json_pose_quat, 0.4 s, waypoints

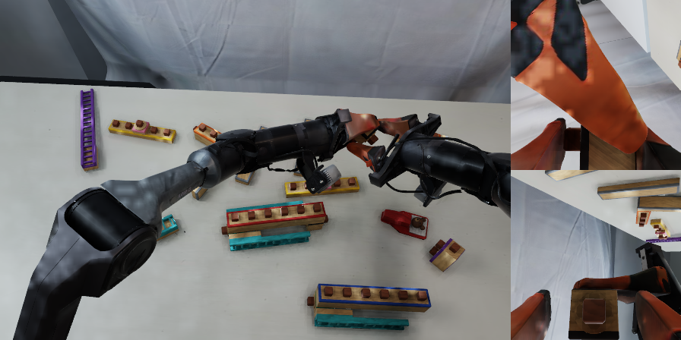R 428 -188 212, 64 62 -45, -73 68 -9, 56. L 440 -175 224, 32 -94 -7, 29 17 -94, 42. Camera -7 -9 758, 55 3 -83, 5 -100 0
{"right": {"position": [0.428, -0.188, 0.212], "rotation": [0.495, -0.359, 0.772, 0.173], "gripper": 0.056}, "left": {"position": [0.440, -0.175, 0.224], "rotation": [0.221, 0.002, 0.732, -0.644], "gripper": 0.042}}

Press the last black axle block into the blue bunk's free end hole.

{"right": {"position": [0.430, -0.188, 0.212], "gripper": 0.053}, "left": {"gripper": 0.000}}
